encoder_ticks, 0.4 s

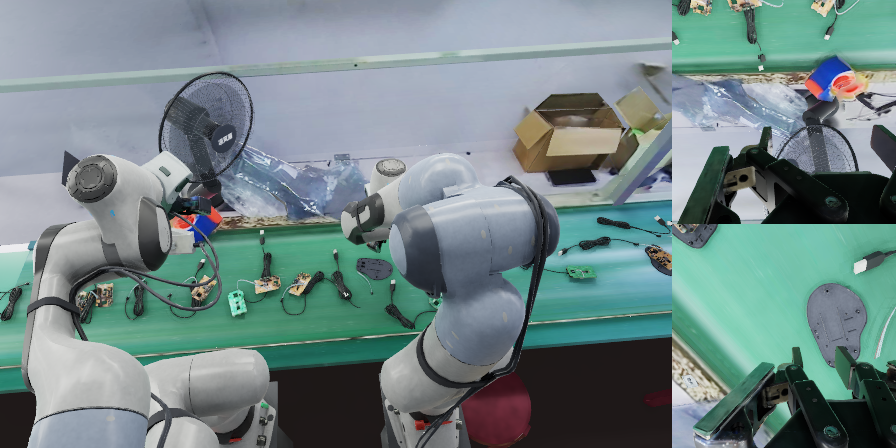R joints 16 1 -9 -152 1 153 -49, 425 -177 86, 1 0 -100, -82 57 -1, 36. L joints 4 -62 6 -158 2 125 9, 352 288 404, 47 1 -88, 1 100 1, 88. Camera -194 -30 1113, 56 -2 -82, -7 -100 -3
2229,2056,1945,323,2063,3793,1487,36,2093,1344,2120,248,2069,3476,2146,88

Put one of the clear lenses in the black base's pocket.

2227,2231,1910,550,2122,3728,1882,36,2093,1344,2120,248,2069,3476,2146,88
